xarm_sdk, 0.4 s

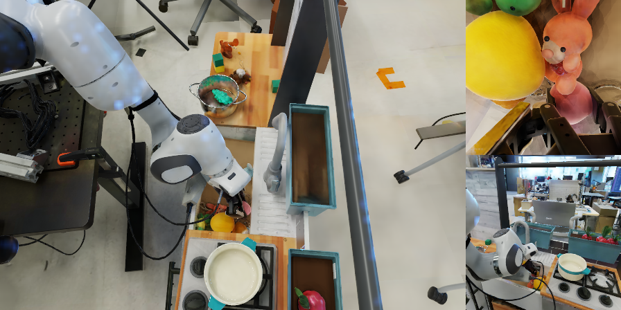R 691 -202 -77, 30 -31 -90, 15 95 -27, 34. Camera 647 -460 779, 3 45 -89, 100 -8 -1
arm.set_servo_cartesian([691.2, -202.1, -77.1, -163.3, 19.6, 176.6])
arm.set_gripper_position(346)

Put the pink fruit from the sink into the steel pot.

arm.set_servo_cartesian([666.1, -174.2, -25.2, -163.3, 19.6, 176.6])
arm.set_gripper_position(0)
